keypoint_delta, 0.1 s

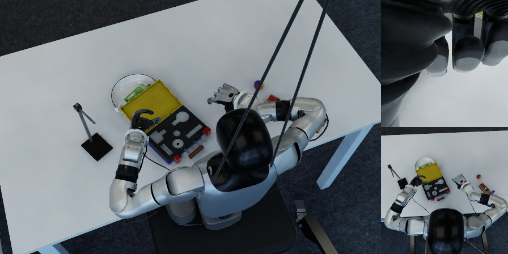R 102 1203 784, -24 96 -14, -78 -11 62, 59, tips -36 60 134, -34 134 130, -32 75 77, -47 78 73, -57 80 60. L -114 1162 725, 80 17 57, -59 34 73, 35, tips 12 73 133, 10 121 131, 14 82 77, 29 84 75, 42 84 66. Camera 1305, 0 86 51, 100 0 0

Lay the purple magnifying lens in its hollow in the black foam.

R511492506490503508500496530t500500500i500500500l500500500 L521488508515495485504508484t500500500i500500500l500500500
